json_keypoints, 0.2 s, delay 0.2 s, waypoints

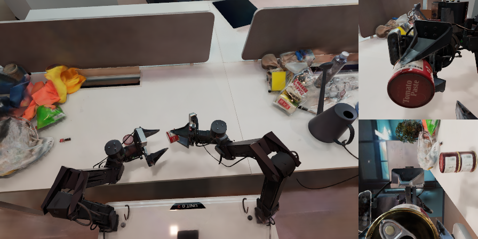R 299 36 154, 13 99 -3, -3 -2 -100, 52. L 279 89 156, 38 -93 -2, -93 -38 2, 87. Camera -89 20 911, 52 -1 -85, -5 -100 -2
{"right": {"points": [282.3, -83.3, 156.9, 299.5, 36.3, 189.7, 297.5, 34.7, 117.8]}, "left": {"points": [233.4, 199.7, 158.9, 229.2, 68.4, 157.4, 328.0, 108.7, 155.4]}}

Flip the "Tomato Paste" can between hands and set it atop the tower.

{"right": {"points": [282.3, -82.5, 160.9, 298.7, 36.8, 187.5, 297.5, 36.1, 131.0]}, "left": {"points": [233.9, 200.0, 160.1, 227.7, 68.6, 159.8, 328.0, 108.1, 158.4]}}
